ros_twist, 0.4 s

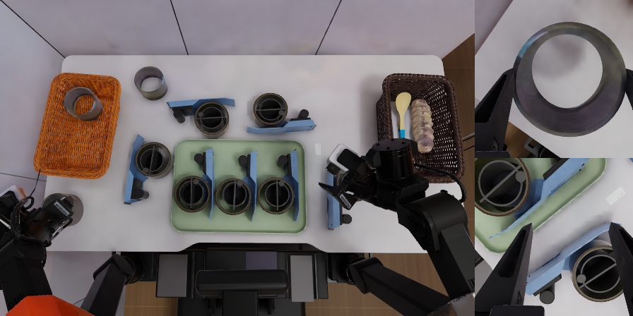R 241 -202 187, 34 41 -85, 77 -64 0, 57. L 162 467 101, 36 29 -88, 64 -77 0, 82. Camera 145 4 847, 20 1 -98, 1 -100 -1

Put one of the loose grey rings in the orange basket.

right_twist: {linear: {x: 0.000, y: 0.000, z: 0.000}, angular: {x: 0.00, y: 0.00, z: 0.00}}
right_gripper: {position: 0.059}
left_twist: {linear: {x: 0.105, y: 0.000, z: 0.121}, angular: {x: 0.01, y: -0.01, z: -0.20}}
left_gripper: {position: 0.041}
